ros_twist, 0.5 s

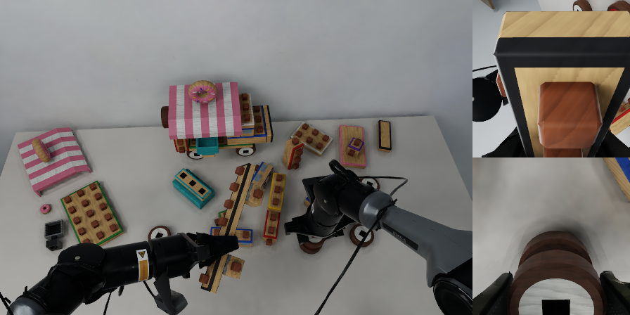R 283 -168 48, 1 0 -100, 11 -99 0, 51. L 214 23 218, 27 -89 -36, 33 44 -84, 31. Camera 14 15 800, 54 -3 -84, -5 -100 0

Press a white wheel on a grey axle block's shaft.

right_twist: {linear: {x: -0.069, y: -0.018, z: 0.119}, angular: {x: 0.10, y: -0.16, z: 0.18}}
right_gripper: {position: 0.010}
left_twist: {linear: {x: 0.002, y: 0.000, z: -0.001}, angular: {x: 0.00, y: 0.00, z: 0.00}}
left_gripper: {position: 0.000}
